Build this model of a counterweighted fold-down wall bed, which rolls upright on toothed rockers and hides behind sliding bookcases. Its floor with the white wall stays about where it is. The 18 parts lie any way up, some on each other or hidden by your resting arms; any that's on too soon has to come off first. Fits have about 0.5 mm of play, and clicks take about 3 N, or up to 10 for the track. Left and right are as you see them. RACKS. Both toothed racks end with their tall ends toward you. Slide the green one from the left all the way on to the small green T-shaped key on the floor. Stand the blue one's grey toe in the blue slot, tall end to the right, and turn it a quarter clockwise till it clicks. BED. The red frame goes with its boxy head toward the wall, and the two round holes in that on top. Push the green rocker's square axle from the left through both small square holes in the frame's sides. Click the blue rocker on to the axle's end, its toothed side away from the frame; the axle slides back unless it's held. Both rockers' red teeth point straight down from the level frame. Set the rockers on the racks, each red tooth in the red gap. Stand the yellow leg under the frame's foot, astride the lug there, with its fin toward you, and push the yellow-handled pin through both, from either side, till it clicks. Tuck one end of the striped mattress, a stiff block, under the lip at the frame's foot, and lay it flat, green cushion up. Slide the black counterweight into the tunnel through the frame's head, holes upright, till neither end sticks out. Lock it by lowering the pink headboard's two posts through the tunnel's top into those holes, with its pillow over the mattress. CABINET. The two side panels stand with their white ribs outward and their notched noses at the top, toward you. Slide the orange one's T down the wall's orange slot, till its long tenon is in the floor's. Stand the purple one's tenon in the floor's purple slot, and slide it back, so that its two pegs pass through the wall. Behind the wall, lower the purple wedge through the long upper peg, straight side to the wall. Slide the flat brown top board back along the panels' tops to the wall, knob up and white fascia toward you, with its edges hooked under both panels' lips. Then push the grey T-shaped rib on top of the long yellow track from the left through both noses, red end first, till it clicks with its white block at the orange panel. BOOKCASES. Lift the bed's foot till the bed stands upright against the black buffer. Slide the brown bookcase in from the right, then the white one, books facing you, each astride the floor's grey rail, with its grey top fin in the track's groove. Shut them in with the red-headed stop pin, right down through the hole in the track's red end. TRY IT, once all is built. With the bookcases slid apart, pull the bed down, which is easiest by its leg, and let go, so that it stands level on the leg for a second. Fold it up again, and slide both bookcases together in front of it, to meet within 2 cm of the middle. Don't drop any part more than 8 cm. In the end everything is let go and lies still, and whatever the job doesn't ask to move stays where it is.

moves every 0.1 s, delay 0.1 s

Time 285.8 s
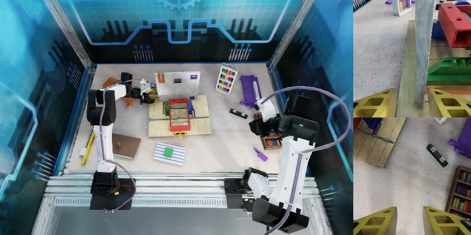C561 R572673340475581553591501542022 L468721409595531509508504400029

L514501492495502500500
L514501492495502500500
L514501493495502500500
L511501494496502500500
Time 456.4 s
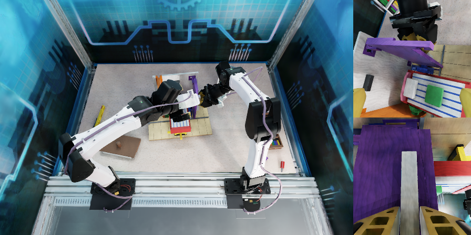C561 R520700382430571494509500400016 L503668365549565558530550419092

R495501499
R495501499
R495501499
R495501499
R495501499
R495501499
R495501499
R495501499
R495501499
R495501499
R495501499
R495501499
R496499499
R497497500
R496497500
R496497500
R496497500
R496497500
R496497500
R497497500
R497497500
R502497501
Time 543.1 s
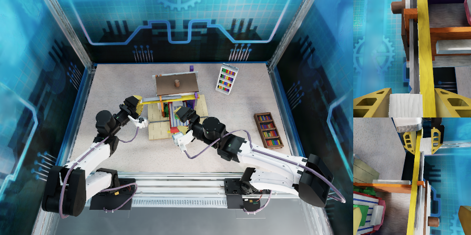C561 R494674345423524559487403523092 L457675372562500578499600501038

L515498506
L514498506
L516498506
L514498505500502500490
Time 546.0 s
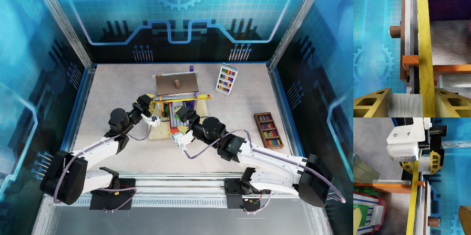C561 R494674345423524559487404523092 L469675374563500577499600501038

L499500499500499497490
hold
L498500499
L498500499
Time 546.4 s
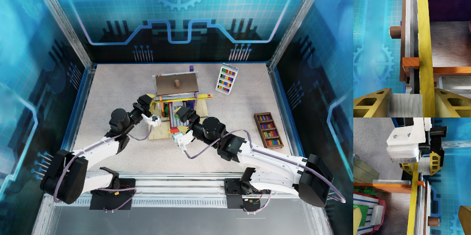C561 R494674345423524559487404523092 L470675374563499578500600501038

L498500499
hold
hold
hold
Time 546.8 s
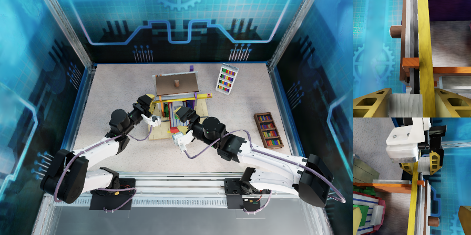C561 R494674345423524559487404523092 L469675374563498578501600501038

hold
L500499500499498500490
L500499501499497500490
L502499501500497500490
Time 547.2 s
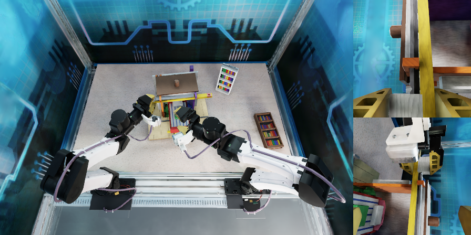C561 R494674345423524559487404523092 L469675374562498578501600501038

L504499501
L505499502
L507499502
L510499501
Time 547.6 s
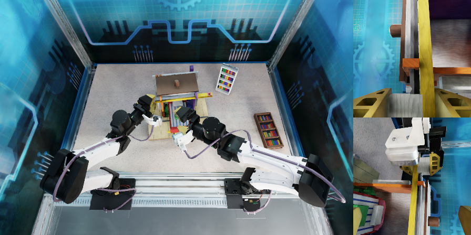C561 R494674345423524559487404523092 L470675374561498580501600501038

L512499501
L511499501
L509499501
L508499501499502502490
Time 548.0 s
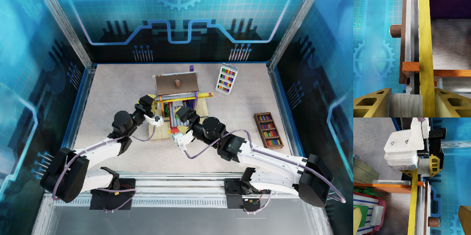C561 R494674345423524559487404523092 L471675374559498581502600502038

L508499501499503502490
L508499501499503502490
L508499501499503502490
L508499501499503502490
L507499501
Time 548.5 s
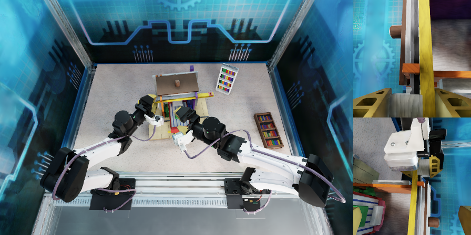C561 R494674345423524559487404523092 L472675374559498581502600501038

L503499500
hold
hold
hold
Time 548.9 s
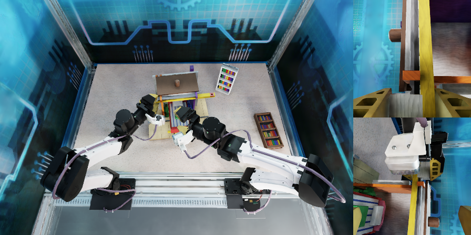C561 R494674345423524559487404523092 L473675374560499580501600500038

hold
hold
L500500499501501501514
L500500499501501501514
L500500499501501501513
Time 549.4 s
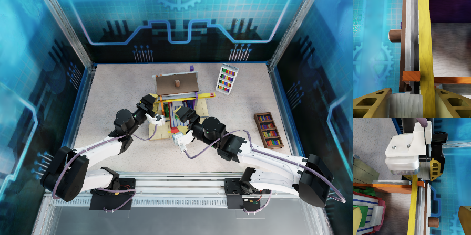C561 R494674345423524559487404523092 L474676374562500579500600500044

L495498503501496499500
L493498506501494498500
L492498506500494498500
L493498505500495498500
L493498505500495498500
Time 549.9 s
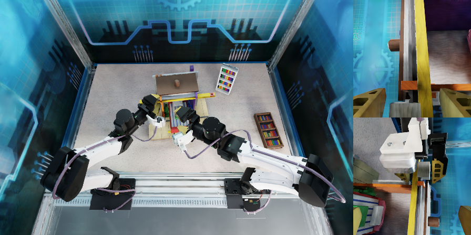C561 R494674345423524559487404523092 L475676373565500576499600501051

L494498504500496498500
L496498503500497498500
L497498502
L499498501
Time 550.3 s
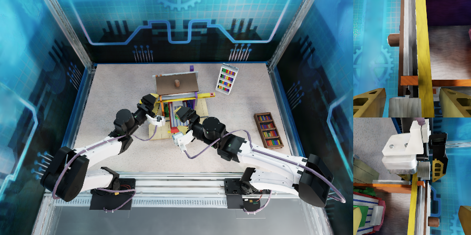C561 R494674345423524559487404523092 L474676374562500579500600500051

hold
hold
hold
hold
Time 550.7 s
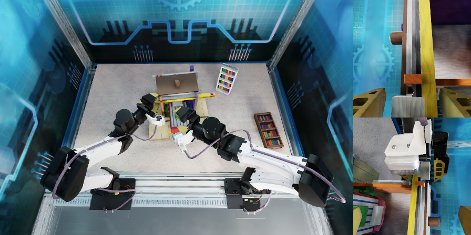C561 R494674345423524559487404523092 L473675374561499579501600501051

hold
R510504509494504500500 L496503495499500500500
R520508518488507499500 L491505490498499500500
R540510530480514499500 L487506482
R553511537474519500500 L484505476498500501500
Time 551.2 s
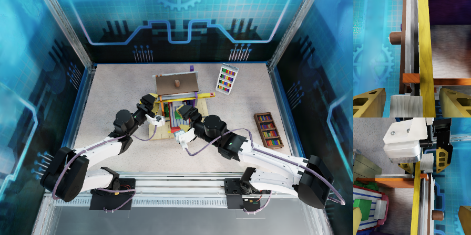C561 R498675349427528562488405529092 L473675373561499579501600501051

R556512529472519501500 L481506475496500501500
R552516519472517501500 L481511476494500501500
R546520508472515502500 L485509480490500498505
R544520503473514503500 L491507483486501495505
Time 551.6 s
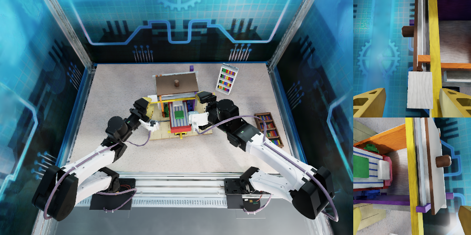C561 R517674362443541571501413550092 L467672366559495581504600503052

R544517499474515505500 L499501490481502492509
R544514496475515506500 L503496496478502490507
R545512491474517508500 L506487499477501488511
R546511487474518509500 L506483497477500486508
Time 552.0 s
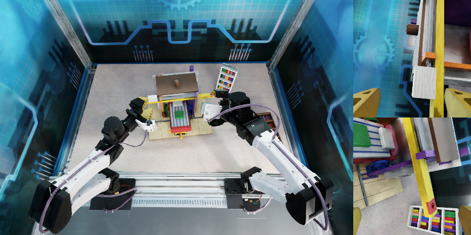C561 R533676365455554571517427566092 L465669365559500581513599490064

R551510479471522512500 L505483493476500486506
R555510473469526515500 L503485491475499486500
R558508459465532520500 L502487491473497486500
R558507448462537525500 L502488491471495486500
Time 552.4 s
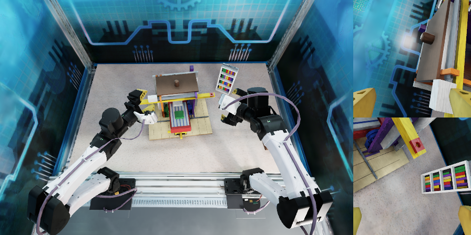C561 R553675363469565570545446571092 L467660365559505580529592473071

R546506437462538529500 L503493495468493485500
R534505432464538532500 L504498500464490485500
R516506441471529528500 L505510505461487487500
R505506453478521523500 L506518506459485489500
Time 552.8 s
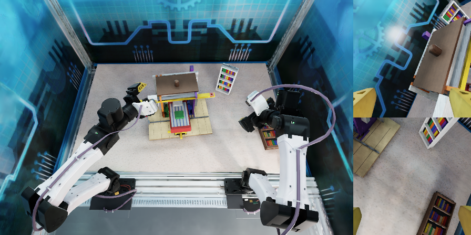C561 R573672350481576562583478551092 L470651365557515581546576453071

R494508469485510516500 L504521504460482490500
R490508480489503511500 L503519502461480490500
R490506487493500508500 L501518499463477491500
R491505491495499506500 L499517497465476492500
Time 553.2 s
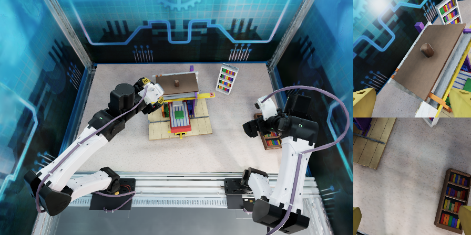C561 R574672342480581556591494541092 L474653369548537579562549439071

R492504493496499505500 L498517495467473494500
R493504494496499505500 L496517493468472495500
R494503495497498504500 L494517490471470497500
R496502497498499503500 L491516487473468499500
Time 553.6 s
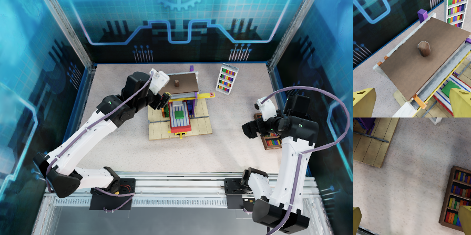C561 R573673341478581554591498541092 L478653371535555576580524445071

R498502499 L486521485475465499500
L481524484476462498500
L472534485477459497500
L467538486479458496500
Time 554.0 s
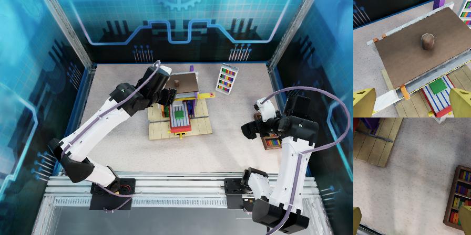C561 R572673340476581553591501541092 L480657370517569570595507470071

L466538487483462497500
L469534489486466497500
L474529494490477501500
L478528498492487505500
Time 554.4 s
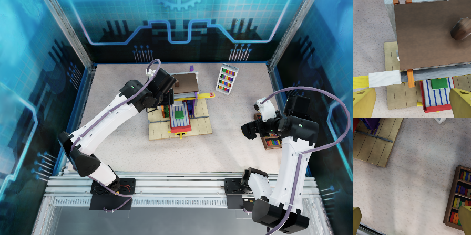C561 R572673340476581553591501541092 L475665369502578562600495503071

L480524498493493508500
L483519496494497508500
L487513495496498507500
L487511494496499507500
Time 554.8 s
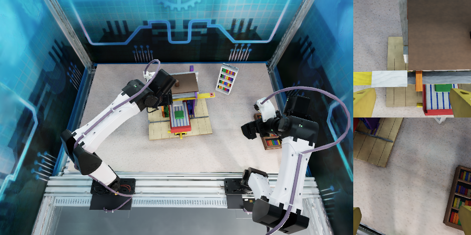C561 R572673340476581553591501541092 L473669369498580560599494511071

L487510495496499507500
L488509495497499507500
L488508495497499506500
L490507495497500505500
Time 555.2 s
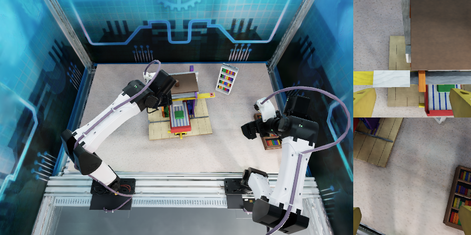C561 R572673340476581553591501541092 L472671369496581559599496512071

L492504495497500504500
L495501496498500503500
L498500497
hold
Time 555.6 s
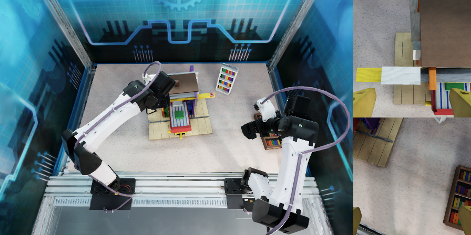C561 R572673340476581553591501541092 L470672368492582557599500513071

L501498500
L502498501
L502498501
L502498501
L502498501
L502498501
L502498501
L502498501
L502501504501501499500
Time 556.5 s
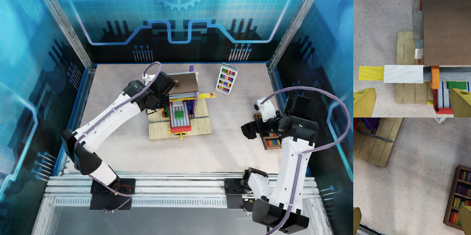C561 R572673340476581553591501541092 L469672368492582557599501513071

L501504506
L501506507502502499500
L501507508
L500510507
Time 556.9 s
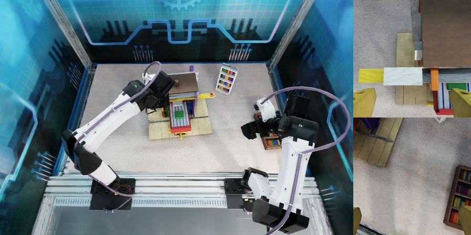C561 R572673340475581553591501541092 L469672369492582557599502511071

L500510506501500498500
L499509505
L500506504
L501504503
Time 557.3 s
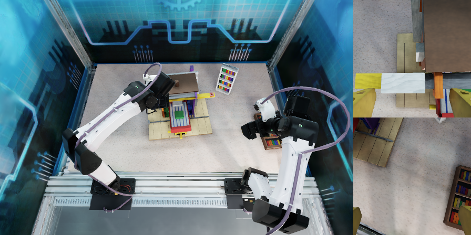C561 R572673340475581553591501541092 L469675370491582557599503511071

L502503502
L501503501
L501503501
hold
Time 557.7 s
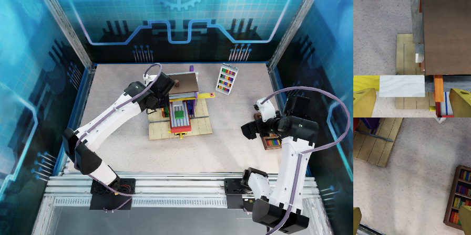C561 R572673340475581553591501541092 L469676371492581557599502511071

hold
hold
hold
hold
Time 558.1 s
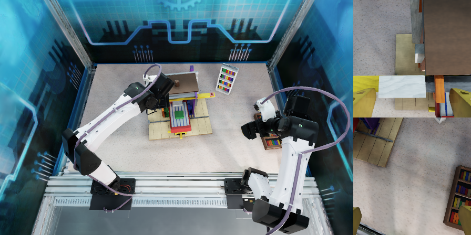C561 R572673340476581553591501541092 L469676371493581558599501511071

hold
hold
hold
L500499500500500500495
L500499500500499500495
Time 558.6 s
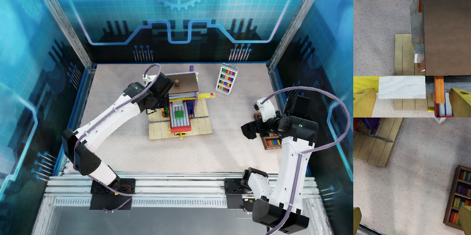C561 R572673340476581553591501541092 L469676371493581558599501511070

L500499499500500500491
L500499499500500500491
L500499499500500500491
L500499499500500500491
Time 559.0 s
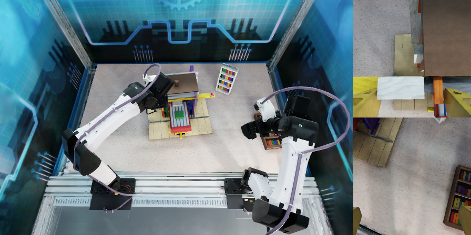C561 R572673340476581553591501541092 L469676371493581558599500511058

L499500499499500500491
L499500499499499501491
L497500499499499502491
L495500498500499502491
